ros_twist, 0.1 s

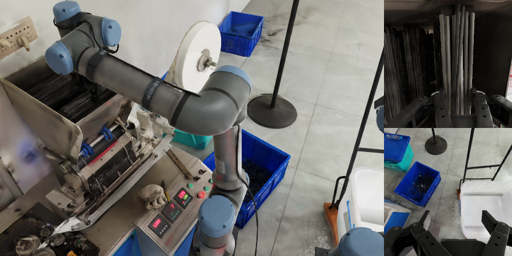R 373 -278 521, 49 1 -87, 2 -100 0, 88. L 218 716 521, 0 -1 -100, -34 -94 1, 42. Camera -536 168 1212, 69 17 -70, 24 -97 0

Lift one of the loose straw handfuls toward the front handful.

right_twist: {linear: {x: 0.000, y: 0.000, z: 0.000}, angular: {x: 0.00, y: 0.00, z: 0.00}}
right_gripper: {position: 0.088}
left_twist: {linear: {x: 0.002, y: -0.003, z: -0.005}, angular: {x: 0.00, y: 0.00, z: 0.00}}
left_gripper: {position: 0.001}
